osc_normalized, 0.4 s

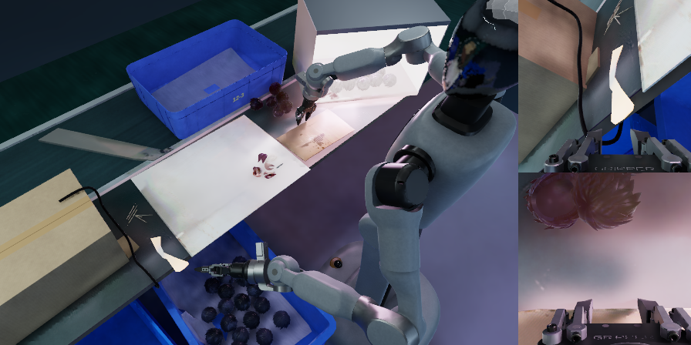R 586 -202 12, 17 -3 -98, -13 -99 1, 46. L 356 580 37, 78 52 -35, -1 -56 -83, 30. Camera -121 785 1198, 43 -43 -80, -71 -71 0

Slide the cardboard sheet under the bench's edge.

[-0.304, -0.012, -0.001, 0.001, 0.000, 0.001, 0.12, 0.112, -0.035, -0.089, 0.446, 0.019, 0.098, 0.41]
